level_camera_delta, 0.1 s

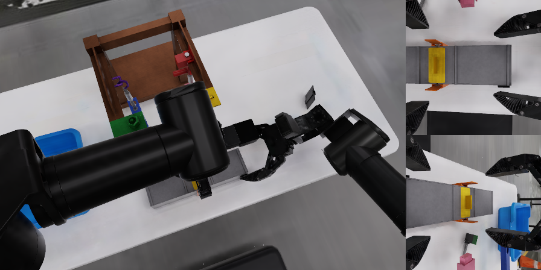R 80 752 201, -82 50 -28, -33 0 95, 92. L -17 711 167, 0 100 0, 34 0 -94, 98. Camera 817, 0 94 35, 100 0 0

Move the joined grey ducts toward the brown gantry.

R488510495500499500499 L500500500500500500499
